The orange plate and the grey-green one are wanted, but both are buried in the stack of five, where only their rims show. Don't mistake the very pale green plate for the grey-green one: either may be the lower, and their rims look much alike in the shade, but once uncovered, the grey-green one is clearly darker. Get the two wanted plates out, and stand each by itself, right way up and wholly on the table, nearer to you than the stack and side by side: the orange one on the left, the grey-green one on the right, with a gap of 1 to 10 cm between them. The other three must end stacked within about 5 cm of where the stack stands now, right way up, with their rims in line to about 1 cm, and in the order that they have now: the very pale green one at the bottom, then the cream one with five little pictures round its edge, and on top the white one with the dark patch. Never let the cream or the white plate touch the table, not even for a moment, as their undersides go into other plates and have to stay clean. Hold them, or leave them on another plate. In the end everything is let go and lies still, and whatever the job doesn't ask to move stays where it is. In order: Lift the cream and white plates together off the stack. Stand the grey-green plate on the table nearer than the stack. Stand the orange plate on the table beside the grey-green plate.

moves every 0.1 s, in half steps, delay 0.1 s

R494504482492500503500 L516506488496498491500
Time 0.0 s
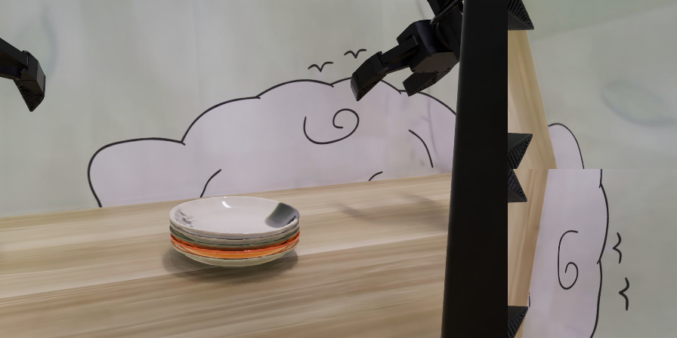C511 R546523495457559569585499553103e609448380 L419522442491557582599499512104e481451332

R488508464484500505500 L533510478492496483500
R484510445476502508500e526488498 L548512467489496476500e495482464
R478510434470502510500e534486502 L557516460488494471500e488478457
R487508455481498504500 L536512471491500484500
R485504459484498505494 L538512471491498482494
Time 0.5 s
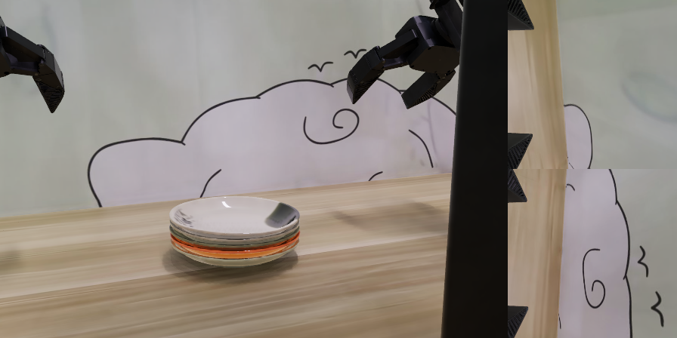C511 R543525483454568558585514551103e613446379 L429525436499564577597482517104e480448327

R481512442474500509494e521492504 L551512465488496474494
R487506460482502506495e528492511 L535508474491496482494e477482470
R492508459482500503495 L535508474494496482494e468478467
R480510440474500509500 L550518460488498477500
R487506460482500506500 L539516469490498483500
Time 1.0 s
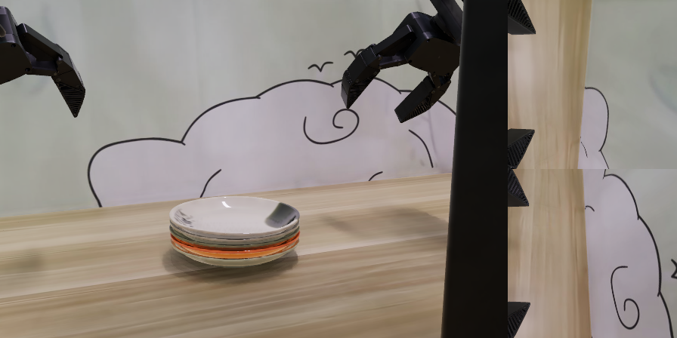C511 R539528471450575544584528546097e616444380 L439528429509569572591465522097e478445322

R489506461482500506500e516496511 L536508475491496482500
R484510445474502509500e517496512 L549512466490494473500e484486482
R491510462482500503500 L534510475493496480500e476484481
R489510458481500504494 L534516465490500483495
R481512442474500509494 L550518460488496474495
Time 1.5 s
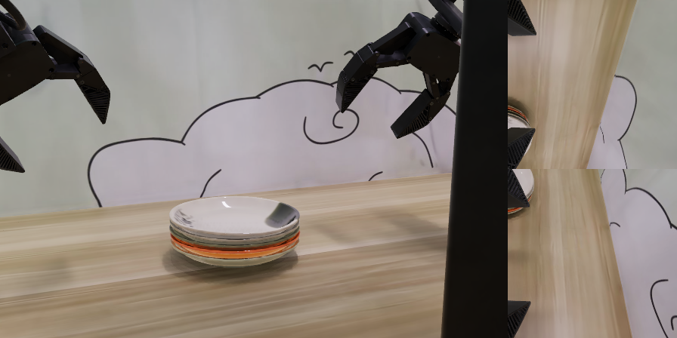C511 R535530458446579530582542539096e617444380 L450531422520571567582450529095e476443319

R488508464482502506495e510500510 L536514471491496482500
R490508463481502504495e514500515 L534514472491496482495e488492491
R485514444475500506500 L548514464488494474500e486492491
R487510460482500506500 L535516467488498481500
R489510461482500506500 L536514468490496480500
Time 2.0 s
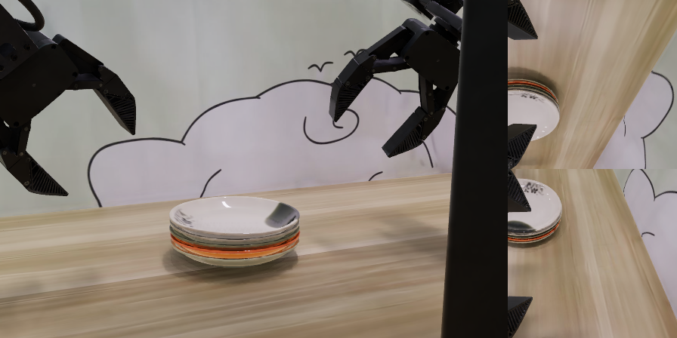C511 R531533445441579514579554529089e618444381 L461534414533572562569437537089e475441317

R484510452476502508500e504502512 L545514467489496476500
R487510460482502506500e509500516 L534512475491496482500e489496496
R493510468487500502495 L524510482495496486495e486494495
R491508467485500504495 L526512475492498486495
R488508471486500505500 L531512474492498486500
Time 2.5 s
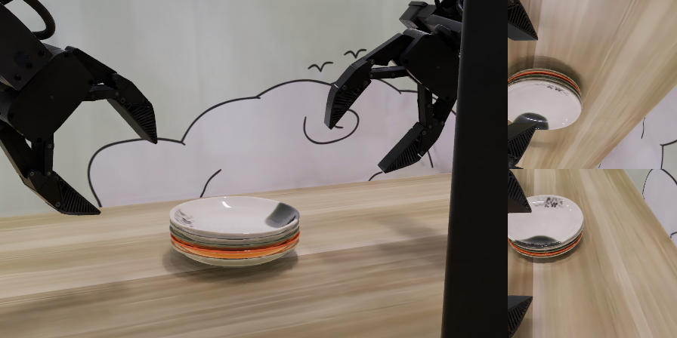C511 R528535435437578501576562518086e618445383 L469537408542570558556430543087e474441317

R492506479488500504500e506502515 L522508483494498489500
R492504483491500502500e512500516 L519506488496498491500
R498506487496500501500 L514504492497498492500e485496496
R496504485494500502500 L512504493497498492500e481494494
R496504485494500502500 L511508484495500494500
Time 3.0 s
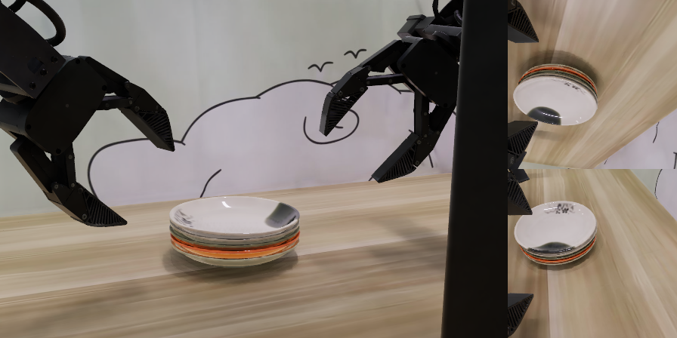C511 R526536430435575495575566512084e619445385 L475538405548568556549426547084e473441317

R496504485494500502500 L512508486496500495500
R493502488494500502500e508500514 L513506490498500494500
R494500492e508500514 L510502493
L504502495
hold
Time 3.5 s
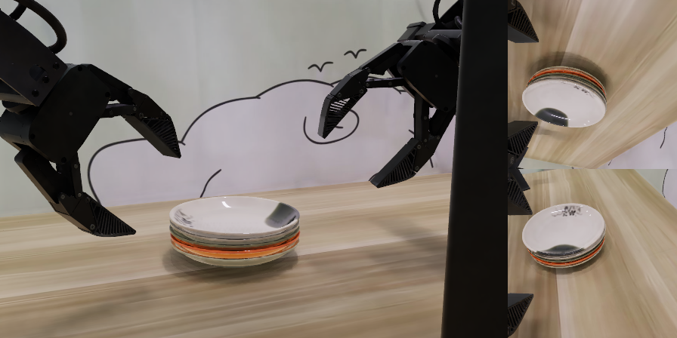C511 R525536426433574492574567509084e619445386 L477539403550567555545425549084e472441317

hold
hold
L506510508498500501484
L512520516498500501484
L518528527502500499467
L520532530502500499474
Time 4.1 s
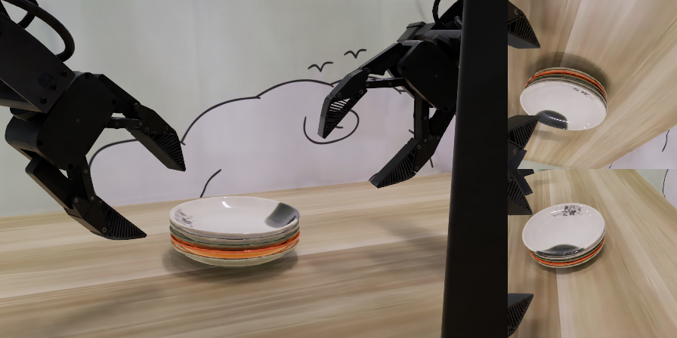C511 R525536426434574492574567509084e619445386 L478542404550567554546426549070e472442318

L521532532500500500465
L521530532500500500476e491516524
L515522526502500499476e486510518
L510518513500502500486
L503512510500500500486
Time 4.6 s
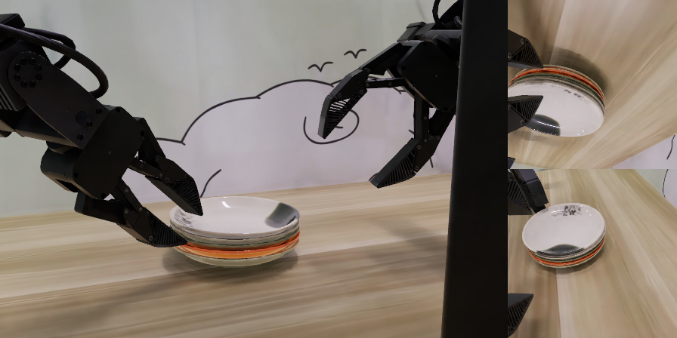C511 R525536427434574492574567509084e619445386 L483549410551567555545426549028e472446324

L506508511500500500492
L508504511500500500495
L510502513
L506500508500500500482e490498500
L502500503500500500483e488496497
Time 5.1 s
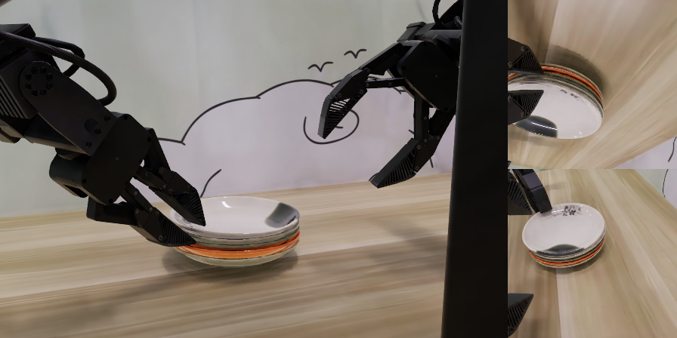C511 R525536427434574492574567509084e619445386 L484550412551567555545426549015e472447326

L500502497500500500489
L500502497500500500492
L499502498500500500492
L499502498500500500492
L499474498
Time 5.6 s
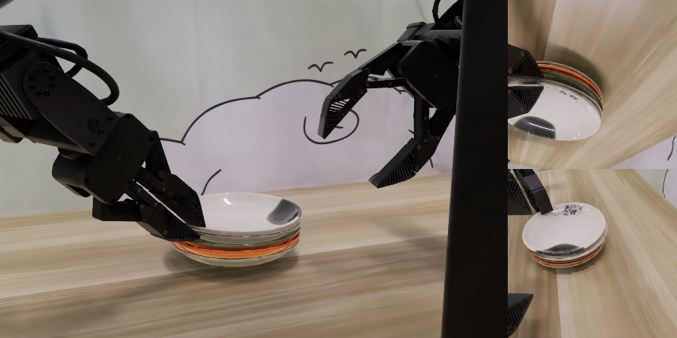C511 R525536427434574492574567509084e619445386 L484550413551566555545425549009e470446325

L499446498
L494420495
L486410488
L474406475
L467406465
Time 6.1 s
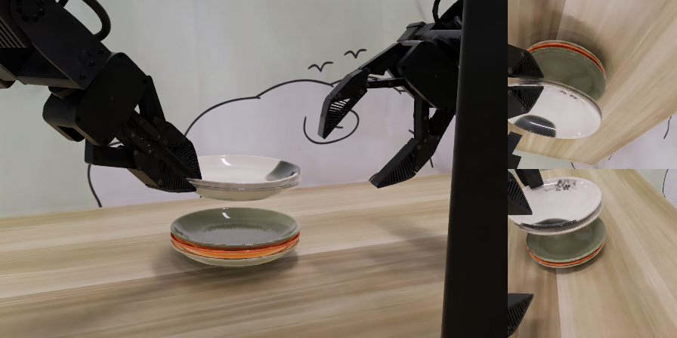C511 R525536427434574492574567509084e619445386 L483534411551567554545425549009e471441318

L465418463e486452451
L471428467e483456458
L482462479
L494488492
L501496502
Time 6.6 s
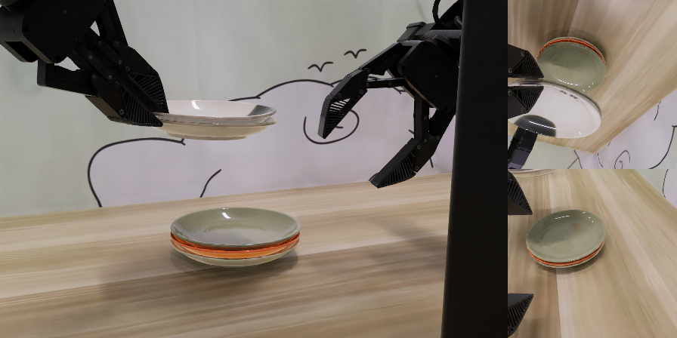C511 R525536427434574492574567509084e619445386 L477519404550567554545426550009e469433309

L501496502
L502496503
L502496503
L500496503
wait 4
R490514503500500500483
R479530506500500500483
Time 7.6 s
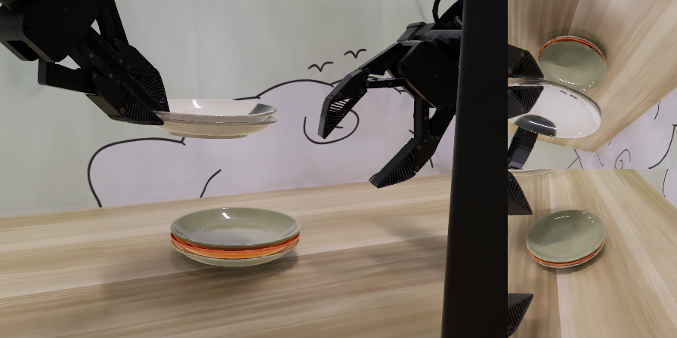C511 R525537427434575492574567510082e619445387 L477518404551567555545426549009e469433309

R466538505498500501465
R462542506498500501473
R460544507500500503463
R460544507500500503474e475518536
R468534504500500500474e482514533
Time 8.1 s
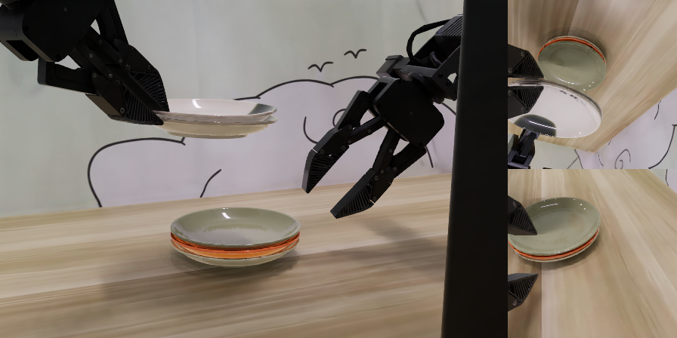C511 R518548428434574492574567509038e612450391 L477518404551567555545426549009e469433309

R480524503500498500484
R486516501500500500486
R486510501500500500491
R485502496500500503495
R486500498e504500515
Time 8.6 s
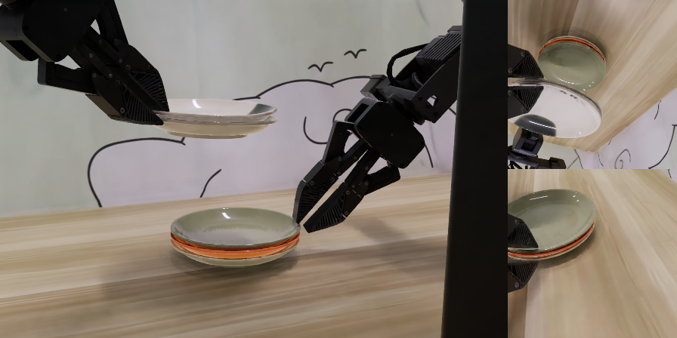C511 R514553429434575491574567510013e609452396 L477518404551567555545426549008e469433309

R490498497500500500488e505500514
R499500498499498498488
R497498500500500500493
hold
hold
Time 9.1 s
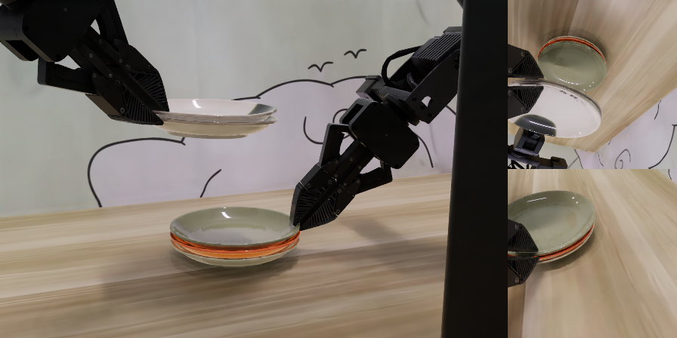C511 R513553429434575491574567509005e609452398 L477518404551567555545426549008e469433309

hold
R499484498
R499470498
R501448502
R502432503
R502456503
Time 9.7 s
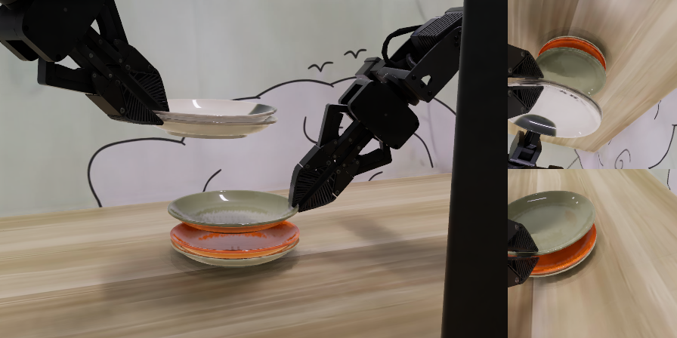C511 R512545428434575491574567509005e612451396 L477518404551567555545426549008e469433309

R502488503e512496503
Re508498507
hold
hold
hold
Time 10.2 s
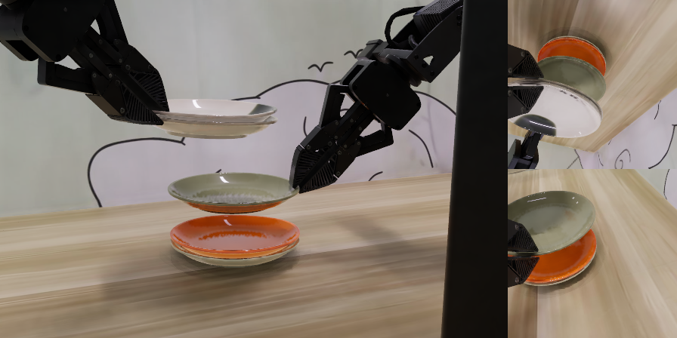C511 R513542428434574492574567509005e615449395 L477518404551567555545426549008e469433309

R525502484
R551502467
R544504469
R544504469
R551500467
R567506455
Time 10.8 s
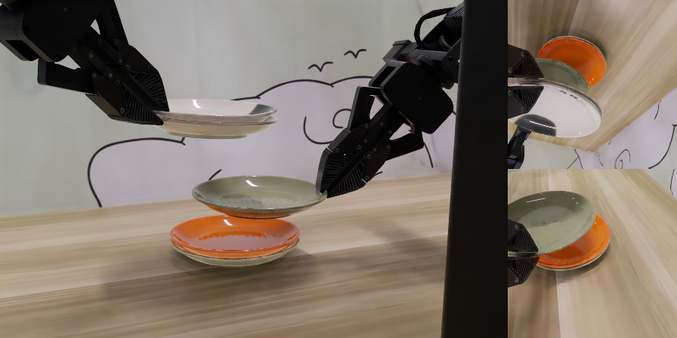C511 R522542422433574492573567510005e621445391 L477518404551567555545426549008e469433309

R546504468
R546502468
R553500468
R567504455
R546502468
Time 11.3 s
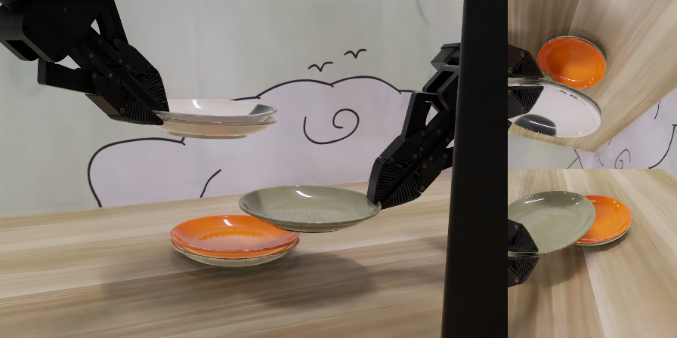C511 R535543414433574492574567510005e630438387 L477518404551567555545426549008e469433309

R546504468499500496496
R552502466
R564504455
R546502468
R541520472
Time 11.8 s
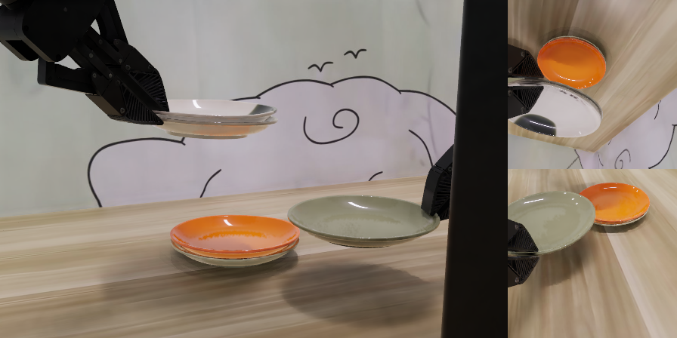C511 R547544405435575492575566510005e636431383 L477518404551567555545426549008e469433309

R546534471
R538530471
R517538482
R504550495
R498542501
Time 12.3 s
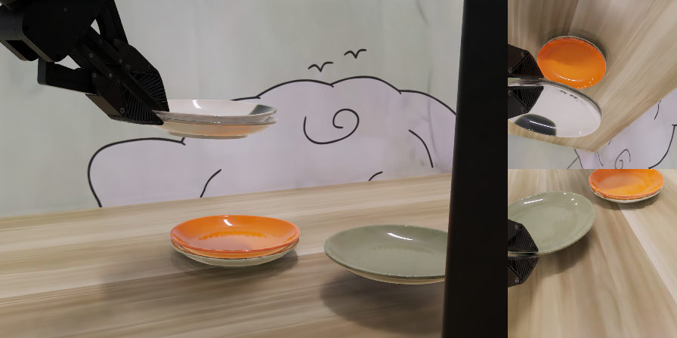C511 R556552400435576491575565510005e637430382 L477518404551567555545426549008e469433309

R495524504
R494510502500500500514
R494502499500500500505
hold
hold
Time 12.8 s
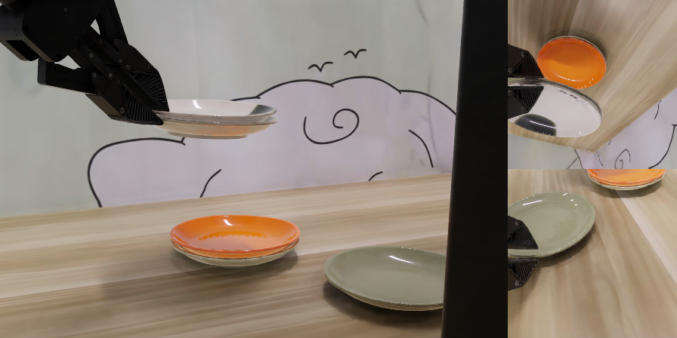C511 R555557401435576492575565510010e634433383 L477518404551567555545426549008e469433309

hold
hold
R513482500498500501517
R530464503500500503517
R516458521501500502518
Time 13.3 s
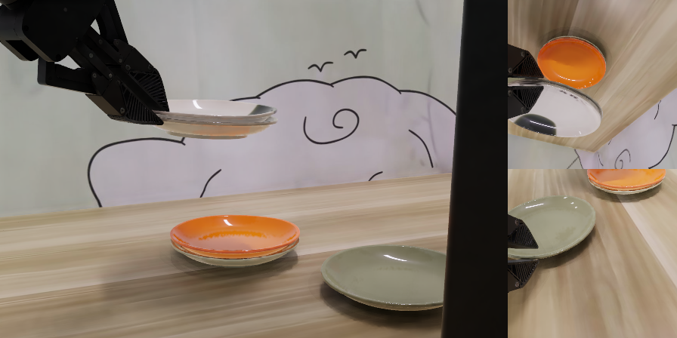C511 R556554401434575491574566509017e634433383 L477518404551567555545426549008e469433309

R488456534501500502510
R456470545501500502508
R447490547500500500505
R434496549
R433496547502500503505e460540507
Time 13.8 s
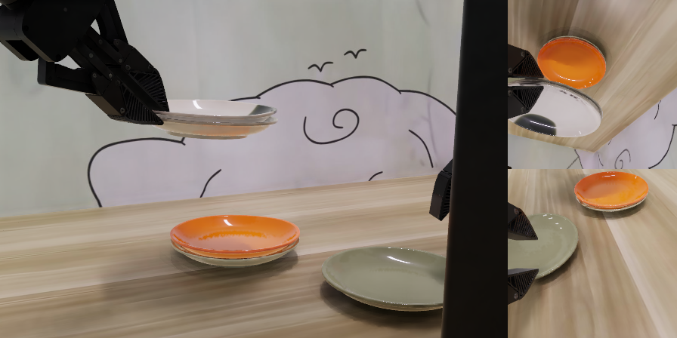C511 R550548409434575491574566509032e636432386 L477518404551567555545426549008e469433309

R433496545e459538508
R435496551
R439494553503500500506
R443492545500500500505
R453492537
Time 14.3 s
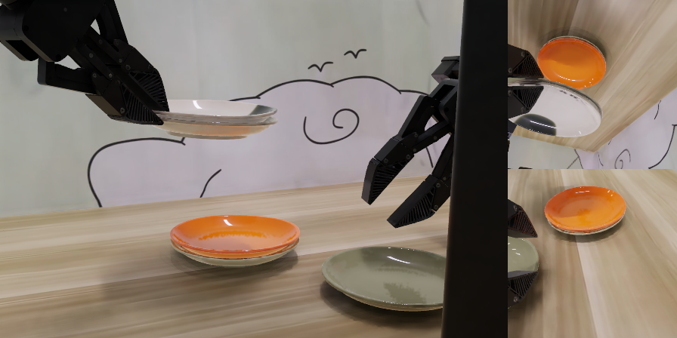C511 R534547419434575491574567509038e627441389 L477518404551567555545426549008e469433309

R462494533
R477496520
R486492518501500502525
R489492516500500500525
R489492518500500500519
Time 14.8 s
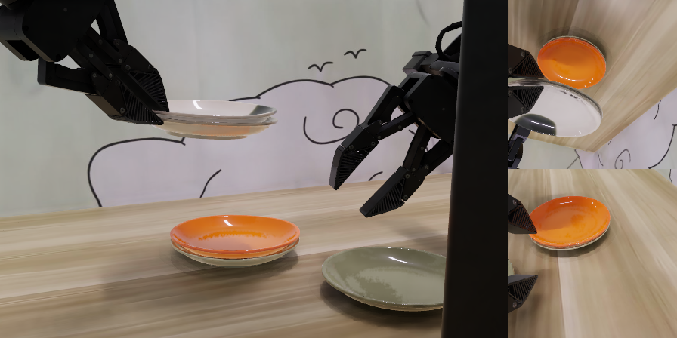C511 R527545425434574491574567509052e622445392 L477518404551567555545426549008e469433309

R490490520501500502507
R494492519
R493492518
R492492516
R492492516
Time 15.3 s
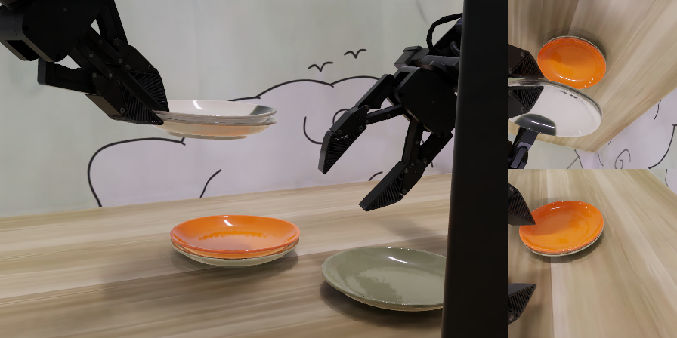C511 R525544428434574491574567510065e621446394 L477518404551567555545426549008e469433309

R496494511
R499496508
R501498504
R501500504
R501500504
hold
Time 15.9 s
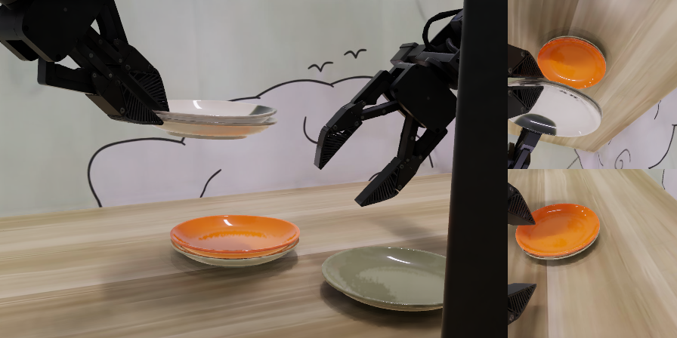C511 R524543429434574491574567510065e620447394 L477518404551567555545426549008e469433309

hold
R486514501500500500484
R472530499500500500484
R460542493500500500466
R457546492500500500474
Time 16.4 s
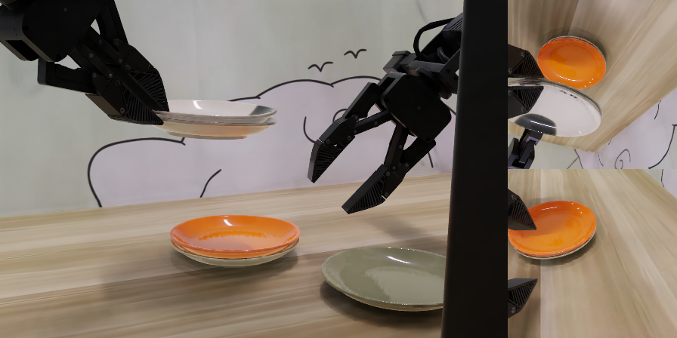C511 R521547430434574492574567510050e617448395 L477518404551567555545426549008e469433309

R462538493498500501472
R470528497498500501483
R482518499500500500485
R488512497500500500491
R489506496500500500495e501502514
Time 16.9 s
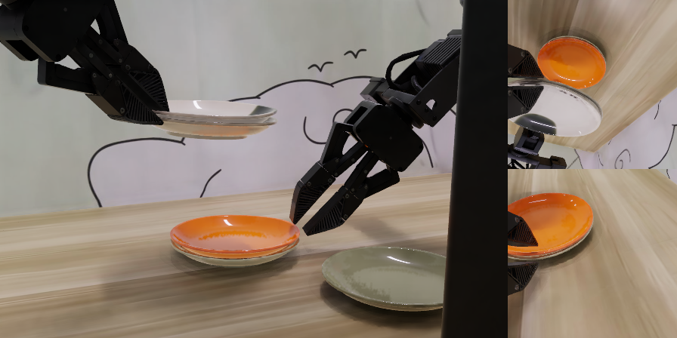C511 R514554429433574492574567509016e609452398 L477518404551567555545426549008e469433309

R489502496e503500518
R498504494500496497487
R502504496499498498487
R503502498500500500492
R503502498
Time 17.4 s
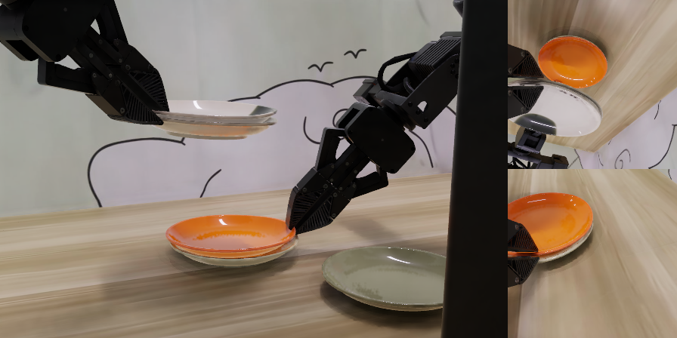C511 R512554429433574492574567509005e609452400 L477518404551567555545426549008e469433309

R503502498
R502502496
R502488496
R503472498
R500448500
R500432503
